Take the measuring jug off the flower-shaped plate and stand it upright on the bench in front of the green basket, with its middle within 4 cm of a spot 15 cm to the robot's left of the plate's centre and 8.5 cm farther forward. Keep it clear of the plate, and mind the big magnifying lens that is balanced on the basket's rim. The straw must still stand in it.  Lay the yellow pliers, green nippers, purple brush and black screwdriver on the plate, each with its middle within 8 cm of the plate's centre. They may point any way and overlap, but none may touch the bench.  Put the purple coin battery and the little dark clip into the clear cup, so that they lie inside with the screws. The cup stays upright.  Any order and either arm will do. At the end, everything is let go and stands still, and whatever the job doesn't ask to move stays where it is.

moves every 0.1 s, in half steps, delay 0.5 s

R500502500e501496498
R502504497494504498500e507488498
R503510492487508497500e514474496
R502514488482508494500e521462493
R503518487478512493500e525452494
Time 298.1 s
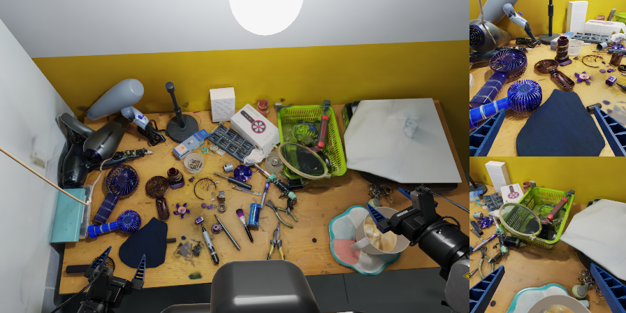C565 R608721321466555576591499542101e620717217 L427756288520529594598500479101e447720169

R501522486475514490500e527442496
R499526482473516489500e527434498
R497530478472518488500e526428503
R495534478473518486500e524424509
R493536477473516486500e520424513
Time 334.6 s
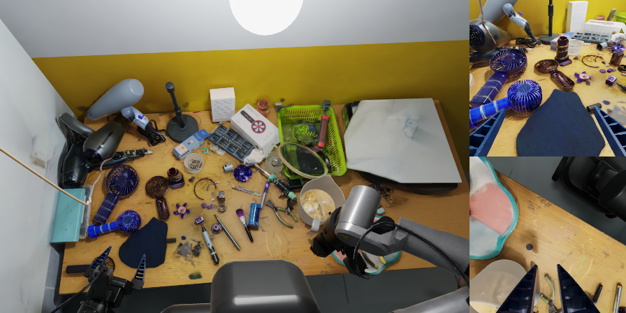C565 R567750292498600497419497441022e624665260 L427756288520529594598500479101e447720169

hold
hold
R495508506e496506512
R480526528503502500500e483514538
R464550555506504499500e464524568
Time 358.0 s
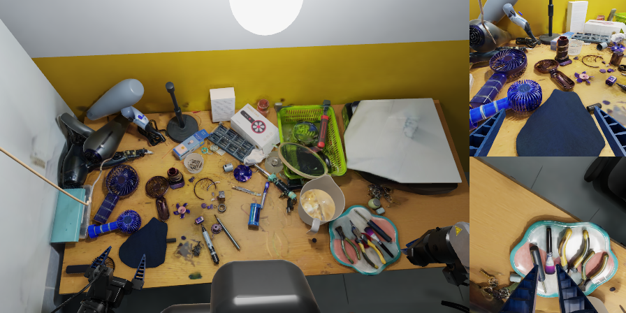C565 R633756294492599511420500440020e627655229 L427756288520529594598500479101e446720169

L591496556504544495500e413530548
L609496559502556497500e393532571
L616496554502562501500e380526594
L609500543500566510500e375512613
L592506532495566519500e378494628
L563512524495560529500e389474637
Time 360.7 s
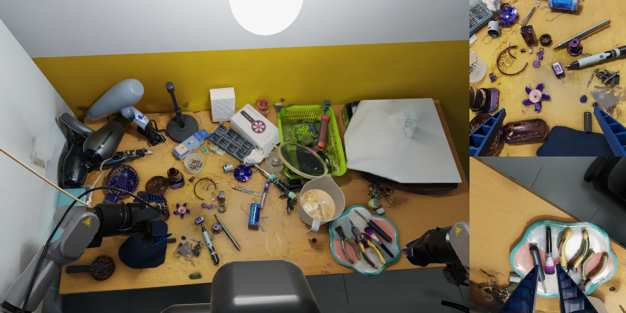C565 R633756294492599511420500440020e627655229 L455759315565572525522514403101e389703238

L566520514494528513500e544496589
L560518514496528518500e550486591
L552516515498528522500e554476586
L540514517500528526500e558468582
L529508521502526530500e560460576
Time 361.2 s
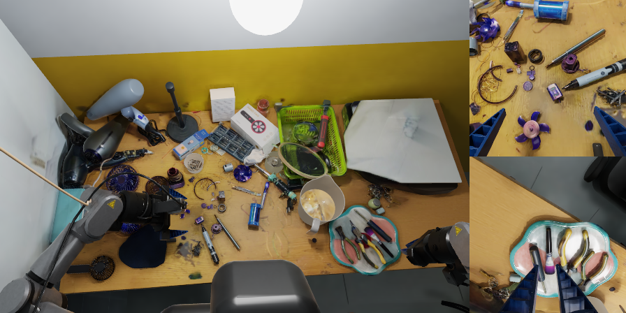C565 R633756294492599511420500440020e627655229 L469765318567573510507507401101e396706254

L516504525504524531500e561454568
L505500529506522531500e556450558
L494494531508518532500e552452547
L489490530508514529500e545456536
L490488528508512522500e539462525
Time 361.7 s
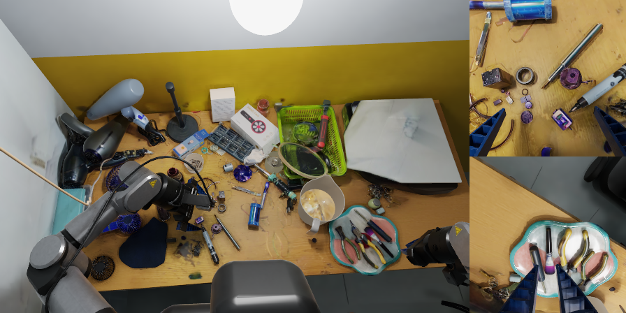C565 R633756294492599511420500440020e627655229 L482770322552585493482503402101e409701275

L490490523506508518500e529472518
L493494515504504511500e518484509
L499498507e508494503
hold
hold
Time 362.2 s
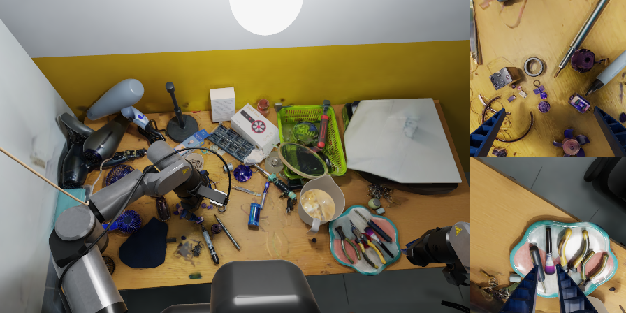C565 R633756294492599511420500440020e627655229 L481769329526596491466500406101e421690288

hold
hold
hold
hold
L501502498500502500494
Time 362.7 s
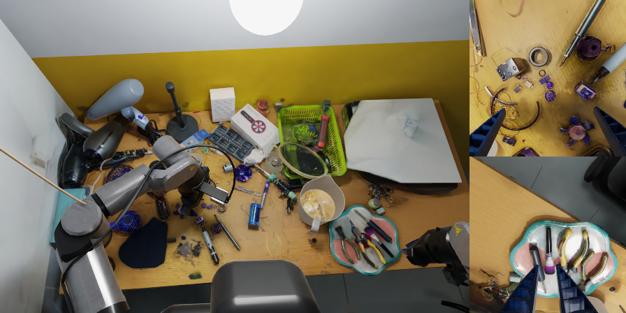C565 R633756294492599511420500440020e627655229 L480768331520598492464500407101e425687290

L501504498500502500494
L500512500500500500488
L498518499500500500488
L498526496500500500488e503496502
L500530497500500500488e506496502
L496520499499500502488
L498518499500500500488
L502522497500500500488
L499526494497500500488
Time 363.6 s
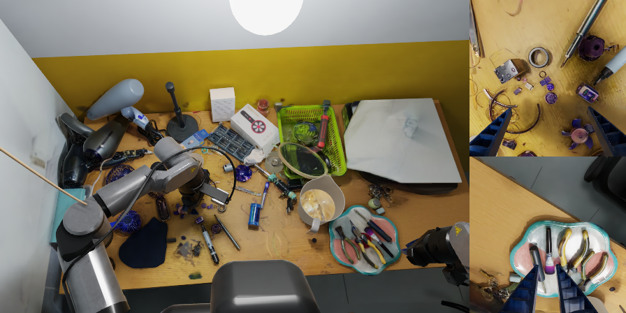C565 R633756294492599511420500440020e627655229 L480771331520598493463501407085e425688290

L500522497498500499488
L498514499500498500488
L500514497500498500488
L500516497500500500488
L498516496497500500488
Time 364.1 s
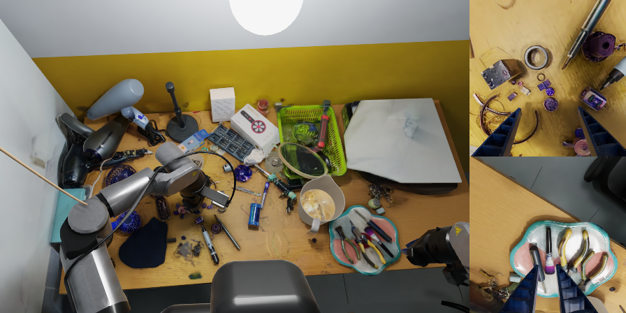C565 R633756294492599511420500440020e627655229 L480776331519598493463501407062e426688290

L500512497497500500488
L501510496500500500492e503496502
L501506496e502494501
hold
L498502499498500499494
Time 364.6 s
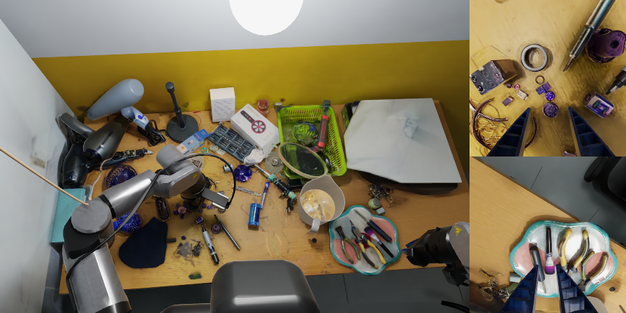C565 R633756294492599511420500440020e627655229 L480780331519598493463501407040e427690290

L498502499498500499494
L498502499500498500488
L500502497499498502488
L500502497499500502489
L500502497500500500490
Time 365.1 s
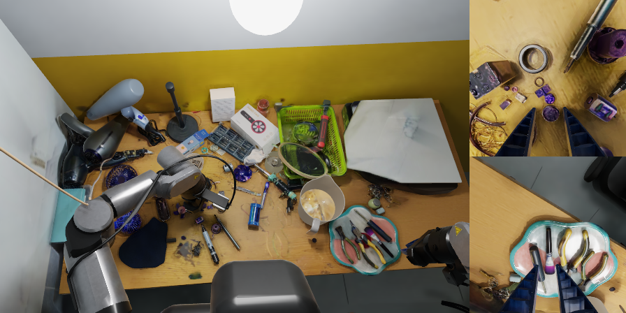C565 R633756294492599511420500440020e627655229 L480781331519598493463501407029e428690291

L500502497500500500494
L498502499498500499494
L497490498498500499494
L498478496500498500504
L500470500
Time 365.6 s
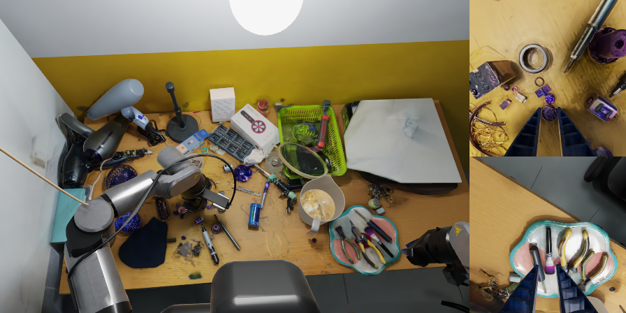C565 R633756294492599511420500440020e627655229 L480781331519598493463501407018e428690291

L502470501
L500482500
L500494500
hold
hold
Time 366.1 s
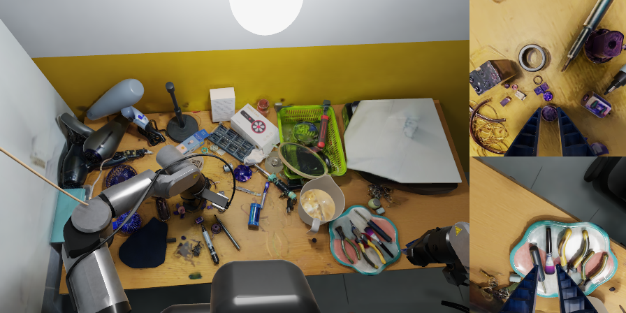C565 R633756294492599511420500440020e627655229 L480779331519598493463500407018e427689290

L498492509500494500500e502496501
L491478534505476504500e505488504
L483462560511458506500e506476505
L480452573512452504500e506472505
L478452569513456503500e506474502
L485466544509470502500e503482502
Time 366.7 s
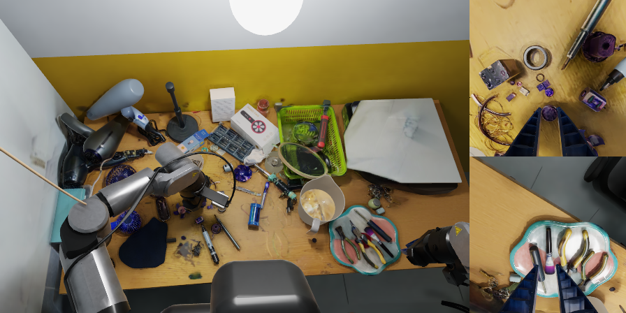C565 R633756294492599511420500440020e627655229 L480776331520598493464501407018e426687290

L494484518504488501500e502492501
L498496506
hold
hold
hold
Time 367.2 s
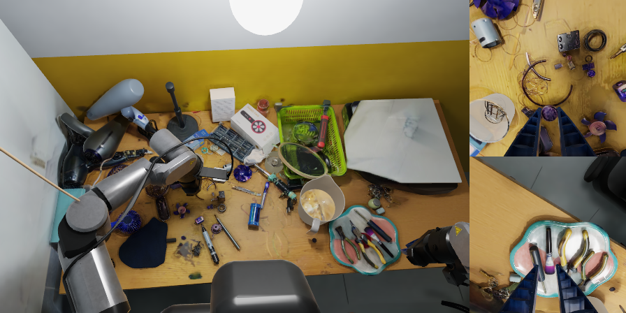C565 R633756294492599511420500440020e627655229 L476767345516598508499508400018e428682291

L496502515503492500500e506504502
L488508547507472501500e518510506
L479514578512450502500e531518512
L470516589514442501500e538522513
L468514579516448500500e533520510
L476510550510466500500e521514506
L489508517503486500500e510506503
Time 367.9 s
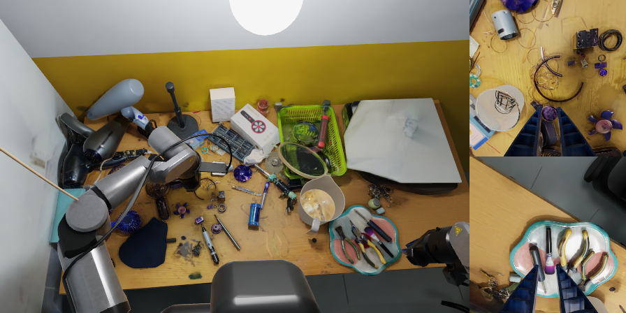C565 R633756294492599511420500440020e627655229 L475765350515598512508511401018e429682291

L499504502
hold
hold
hold
hold
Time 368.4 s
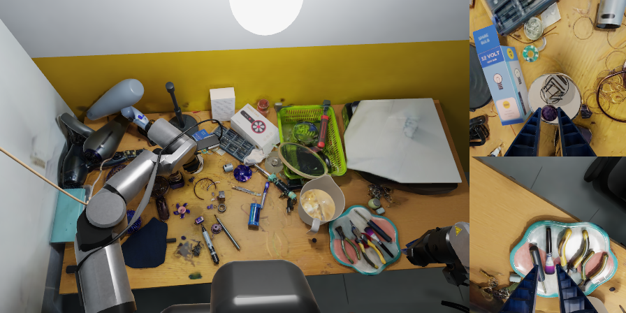C565 R633756294492599511420500440020e627655229 L468768368506596527546521414018e436685294

L500512503
L501522506
L503528502
L502526504
L502522504
L502520501
L500516500
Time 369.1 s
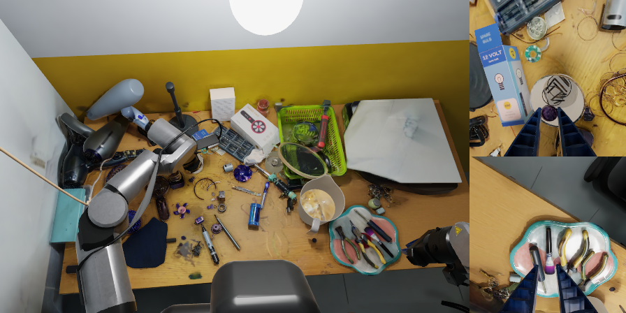C565 R633756294492599511420500440020e627655229 L468769369506596528547522414018e437686294

L501510498499502502514
L501506498500502500508
L501504498
L500504497
hold
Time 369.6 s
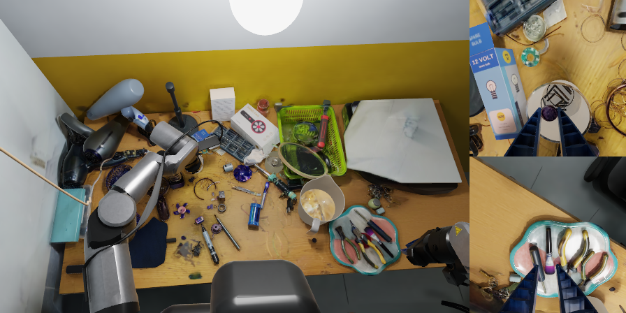C565 R633756294492599511420500440020e627655229 L468774370506596528547522414018e440689295

hold
L497502498
L497490495
L498478493
L497472495
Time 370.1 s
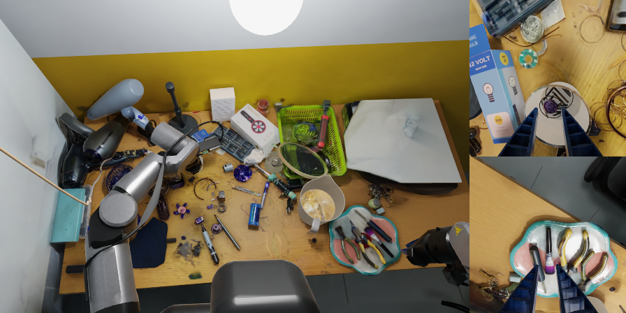C565 R633756294492599511420500440020e627655229 L469775370507596528546522414026e440690295

L498478496
L498480496500500500494
L499480494500500500494
L500486497
L500494500
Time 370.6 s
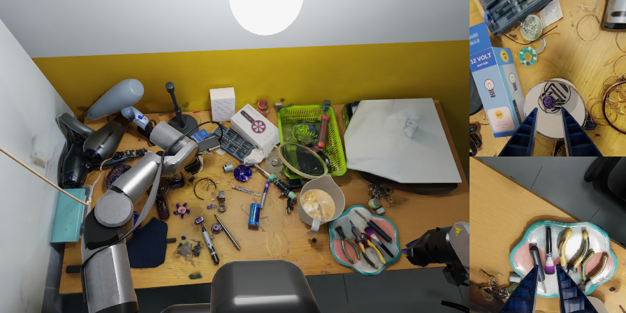C565 R633756294492599511420500440020e627655229 L468772369507596527547521414026e438688294

hold
hold
L525494479495506496500e497494500
L565488431485518490500e485484496
L572486419483520489500e481482495
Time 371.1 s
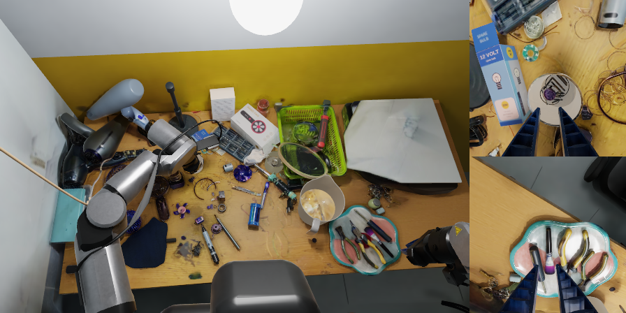C565 R633756294492599511420500440020e627655229 L468769368506596527547521414021e435685294

L536492457492512494500e490490497
L505496491
hold
hold
hold
hold
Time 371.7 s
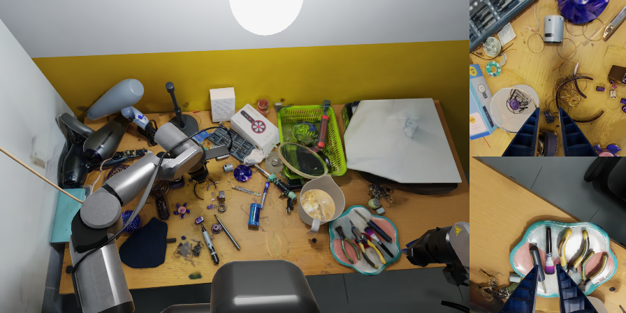C565 R633756294492599511420500440020e627655229 L478767356514597518539511408021e434683293

L520522472494506498500e500512500
L556562419483516492500e501532498
L565572401479518491500e503538500
L535540443488510496500e503522500
L507510488
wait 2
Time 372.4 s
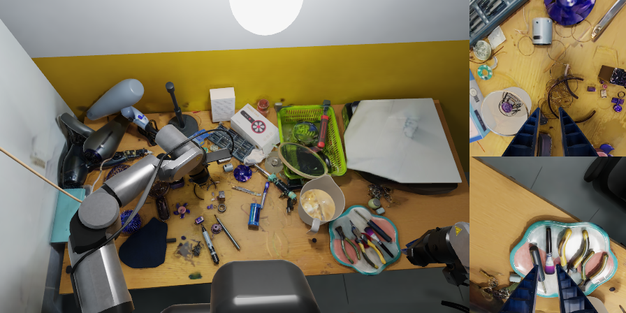C565 R633756294492599511420500440020e627655229 L481769352517598514535508407021e433684293

hold
L498510499
L498518499
L500520497
L502520497
L501514498
L500512497
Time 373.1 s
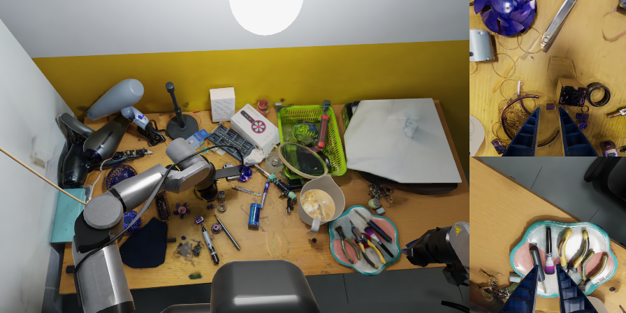C565 R633756294492599511420500440020e627655229 L488777342520598506529500404021e433688293

L500510500
L501508498
hold
L500502500500500500494
L500502500500500500494
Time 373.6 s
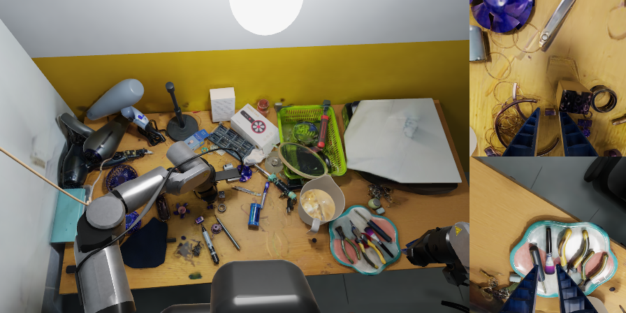C565 R633756294492599511420500440020e627655229 L488780342520598507529500404021e434690293

L501502498499500502490
L501502498499500502491
L501502498500500500494
L501502498500500500494
L501500498500500500495
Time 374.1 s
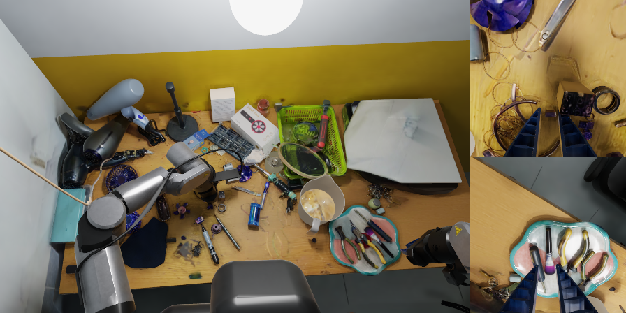C565 R633756294492599511420500440020e627655229 L488781342520598507529500404017e434691293

L498500499500500500504
L498490499
L499478502
L500470503
L502468501
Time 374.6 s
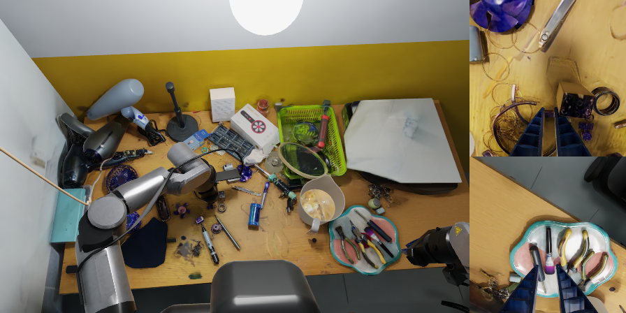C565 R633756294492599511420500440020e627655229 L488781342520598506530500404011e434690293

L502482501
L502494501
hold
hold
L486480530506494502500e503490502
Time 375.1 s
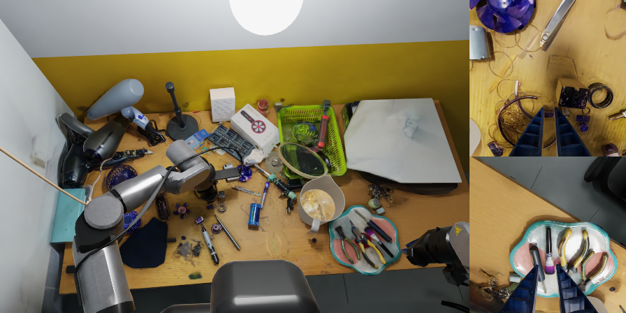C565 R633756294492599511420500440020e627655229 L488777342520598506529500404011e433689293

L459444587518482506500e505470504
L449432603522480507500e505466504
L471460556513490506500e502480501
L494490511
hold
hold
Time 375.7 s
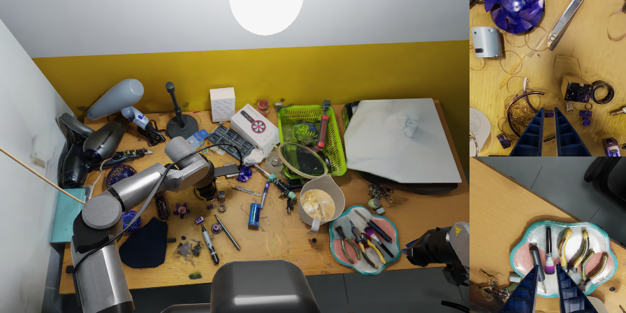C565 R633756294492599511420500440020e627655229 L485773346519598510533504406011e433687293

hold
hold
L483506528506494502500e504506501
L448512576518482509500e515518504
L437514580520480511500e515520504
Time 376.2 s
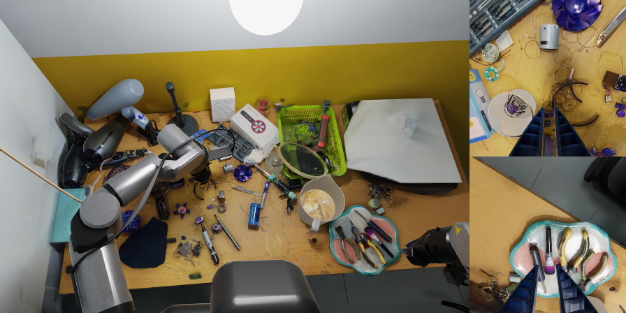C565 R633756294492599511420500440020e627655229 L480766356515597519539512409011e434683293

L469510536509490505500e509512502
L495506506
L503504500
hold
hold
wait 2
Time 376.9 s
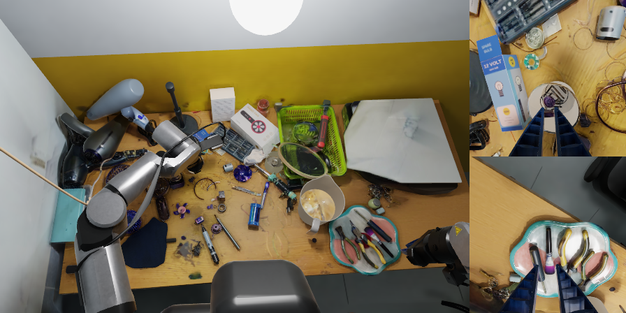C565 R633756294492599511420500440020e627655229 L471768369507595531547524415011e436685294

L500512503
L501520506
L501522506
L501520506
L501518506
L500516503
L500514503
L500512503
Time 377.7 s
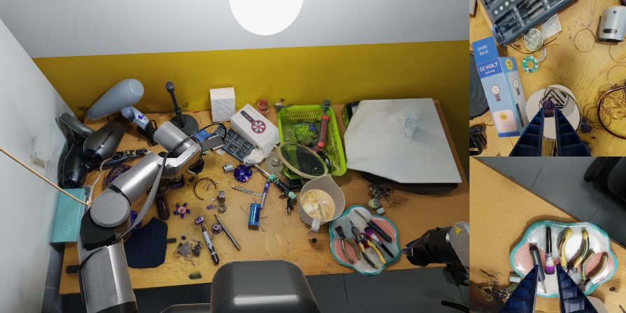C565 R633756294492599511420500440020e627655229 L472771370507595531547524415011e437687294

L502508501500500500514
L500504500500500500508
hold
hold
hold
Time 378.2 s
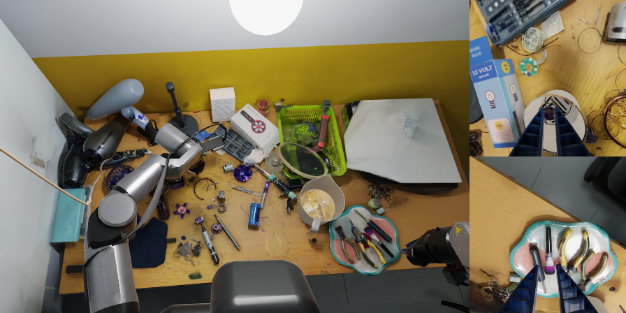C565 R633756294492599511420500440020e627655229 L472774371507595531547524415011e440690295

hold
hold
L501488496
L499476492
L497472495
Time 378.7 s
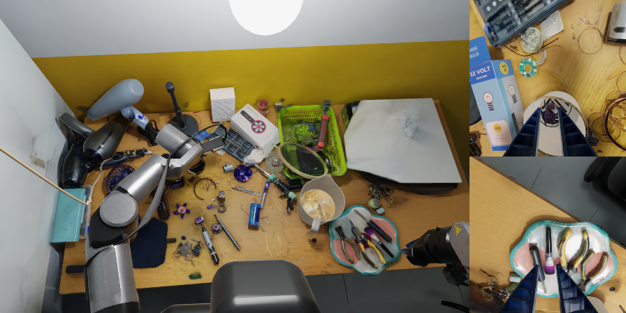C565 R633756294492599511420500440020e627655229 L472775371507595531547524415019e440690295

L497476498500500500505
L498478496500500500505
L501484498
L502492501
L502496501
L502496501
L502496501
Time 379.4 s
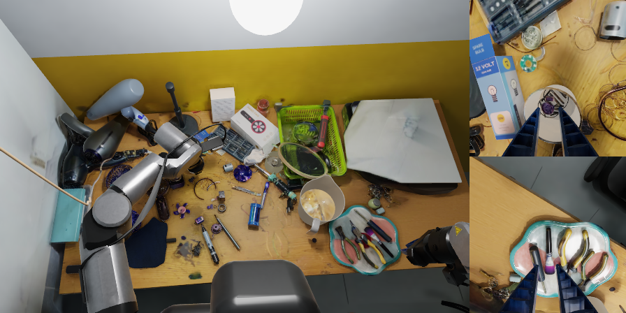C565 R633756294492599511420500440020e627655229 L471771369506595530547524415022e438687294

L502496501
hold
hold
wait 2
L494478495e485484496
L482428478e456452488
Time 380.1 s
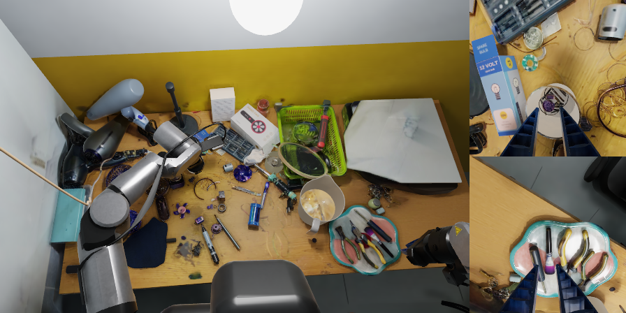C565 R633756294492599511420500440020e627655229 L471770369507595530547524415023e436685294

L469392465e435430476
L474408469e446440475
L490458484e474472487
L498494496
L498502499
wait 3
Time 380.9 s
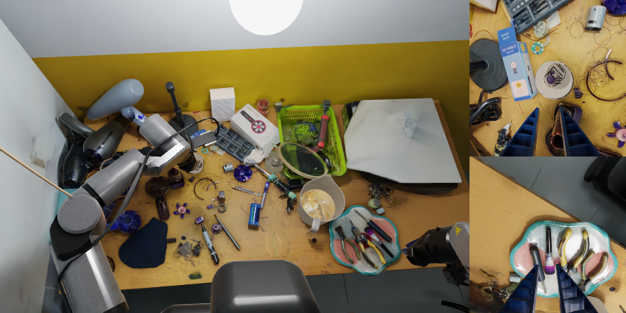C565 R633756294492599511420500440020e627655229 L467752363507595531547524415023e427675290

hold
hold
hold
hold
hold
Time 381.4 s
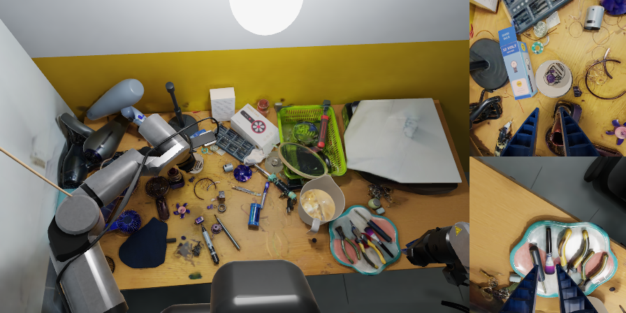C565 R633756294492599511420500440020e627655229 L467752363507595531547524415023e426675290

hold
hold
hold
hold
hold
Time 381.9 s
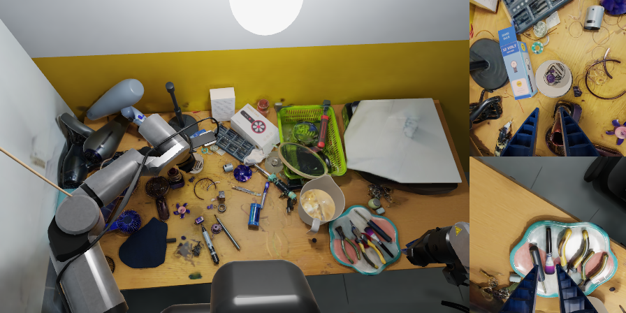C565 R633756294492599511420500440020e627655229 L467752363507595531547524415023e426675290

hold
hold
hold
hold
hold
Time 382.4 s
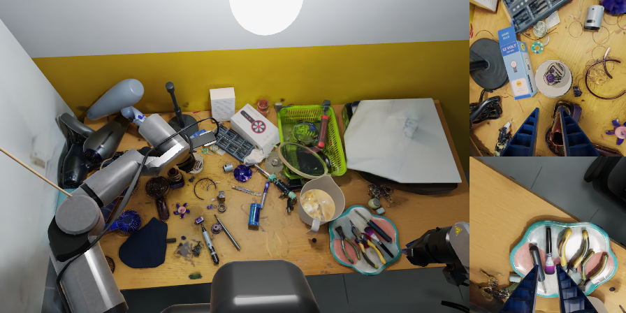C565 R633756294492599511420500440020e627655229 L467752363507595531547524415023e426675290

done
